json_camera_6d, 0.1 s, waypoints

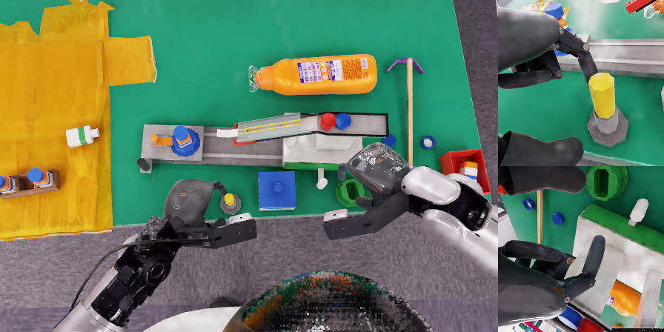R 201 43 868, -16 25 96, -55 -83 12, 45, tips 26 117 127, 35 132 154, 23 95 76, -2 102 77, -25 106 74. L -57 86 936, 43 19 88, -6 98 -18, 45, tips 48 -119 121, 49 -137 149, 20 -97 66, 0 -104 68, -17 -108 66. Camera 985, 0 -24 -97
{"right": {"position": [0.201, 0.043, 0.868], "rotation": [-0.822, 0.503, -0.269, -0.546, -0.829, 0.121], "gripper": 0.045, "thumb": [0.026, 0.117, 0.127], "index": [0.035, 0.132, 0.154], "middle": [0.023, 0.095, 0.076], "ring": [-0.002, 0.102, 0.077], "little": [-0.025, 0.106, 0.074]}, "left": {"position": [-0.057, 0.086, 0.936], "rotation": [0.903, -0.025, -0.430, -0.058, 0.982, -0.179], "gripper": 0.045, "thumb": [0.048, -0.119, 0.121], "index": [0.049, -0.137, 0.149], "middle": [0.020, -0.097, 0.066], "ring": [0.000, -0.104, 0.068], "little": [-0.017, -0.108, 0.066]}}

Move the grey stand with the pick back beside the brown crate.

{"right": {"position": [0.201, 0.042, 0.868], "rotation": [-0.824, 0.501, -0.266, -0.544, -0.830, 0.122], "gripper": 0.050, "thumb": [0.026, 0.117, 0.127], "index": [0.035, 0.132, 0.154], "middle": [0.023, 0.095, 0.076], "ring": [-0.002, 0.102, 0.077], "little": [-0.025, 0.106, 0.074]}, "left": {"position": [-0.042, 0.081, 0.965], "rotation": [0.900, -0.021, -0.435, -0.059, 0.984, -0.171], "gripper": 0.045, "thumb": [0.048, -0.120, 0.120], "index": [0.048, -0.136, 0.148], "middle": [0.020, -0.097, 0.066], "ring": [0.000, -0.104, 0.068], "little": [-0.016, -0.108, 0.066]}}
